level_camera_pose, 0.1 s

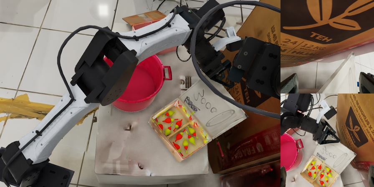R 249 343 212, 15 77 63, 95 6 -31, 98. L 303 598 329, 72 48 -50, -4 -69 -72, 71. Camera 1049, 9 91 41, 100 -10 0
R562586303515577563595506469098 L576650332572548450496431428071

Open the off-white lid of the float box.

R562586303515576563595506469098 L577663332568551447526416452067
